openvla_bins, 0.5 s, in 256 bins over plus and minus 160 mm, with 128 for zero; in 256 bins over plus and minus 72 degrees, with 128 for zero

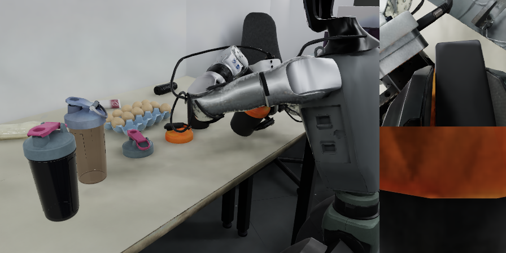R 165 -23 944, -76 40 -51, -61 -69 38, 79. L 213 -76 883, 67 48 57, -5 79 -61, 30. Camera 411, 0 -93 -37

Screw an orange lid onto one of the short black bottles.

129 129 128 127 128 129 115 128 128 128 129 127 127 0
